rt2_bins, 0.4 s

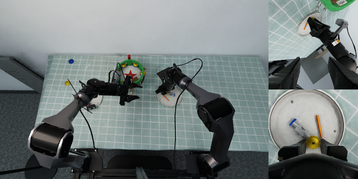R 382 -127 13, 1 0 -100, -50 86 -1, 31. L 310 38 175, 15 -84 -52, 76 -24 60, 49. Camera 36 50 851, 39 1 -92, 2 -100 0

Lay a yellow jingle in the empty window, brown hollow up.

0 128 128 130 128 128 128 255 128 128 128 128 128 128 127
